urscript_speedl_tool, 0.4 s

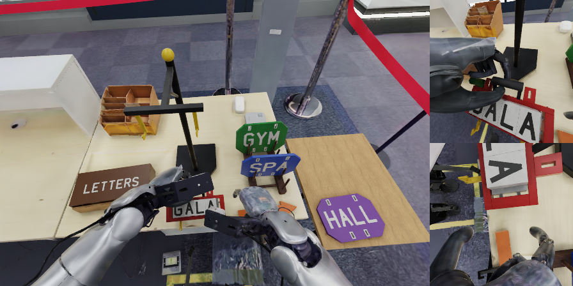R 46 578 163, -25 97 5, 2 -5 100, 76, tips 71 60 133, 64 162 132, 38 110 68, 21 117 74, -1 120 70. L -81 537 209, 54 84 -7, 7 -13 -99, 10, tips 54 -121 123, 41 -139 134, 17 -115 74, -1 -124 83, -22 -128 77. Camera 638, -3 82 58, 100 3 0

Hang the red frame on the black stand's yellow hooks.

speedl(in_tool([0.000, 0.000, 0.000, 0.00, 0.00, 0.00]), a=5) # right
rq_move(63) # right
set_thumb([0.000, 0.000, 0.000]) # right
set_index([0.000, 0.000, 0.000]) # right
set_middle([0.000, 0.000, 0.000]) # right
set_ring([0.000, 0.000, 0.000]) # right
set_little([0.000, 0.000, 0.000]) # right
speedl(in_tool([-0.001, 0.009, -0.058, 0.20, -0.01, 0.11]), a=5) # left
rq_move(255) # left
set_thumb([0.000, 0.000, 0.000]) # left
set_index([0.000, 0.000, 0.000]) # left
set_middle([0.000, 0.000, 0.000]) # left
set_ring([0.000, 0.000, 0.000]) # left
set_little([0.000, 0.000, 0.000]) # left
